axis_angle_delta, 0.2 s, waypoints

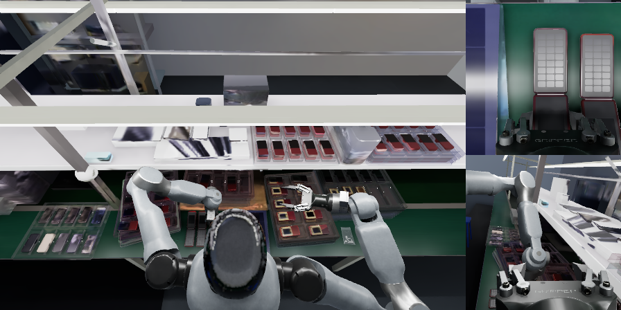R 304 -194 493, 25 94 -24, 96 -20 20, 69. L 344 130 25, -10 0 -100, -4 100 1, 53. Camera -127 0 1282, 63 2 -77, 4 -100 0

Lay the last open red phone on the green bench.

right position: 0.0 0.0 -0.1; rotation: 0.98 0.16 -0.11 0.6
left position: 0.2 0.0 0.0; rotation: -0.23 -0.92 -0.32 0.3; gripper: 6.6
